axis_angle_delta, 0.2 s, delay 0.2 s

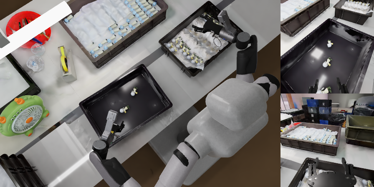R 465 -325 266, 93 24 -27, 25 -97 1, 70. L 332 352 123, 35 -54 -76, -84 -54 0, 56. Camera 105 368 1387, 21 -16 -96, -62 -78 0

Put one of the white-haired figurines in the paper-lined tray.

left position: 2.1 -3.3 -4.6; rotation: 0.19 -0.22 -0.96 0.5; gripper: 5.4
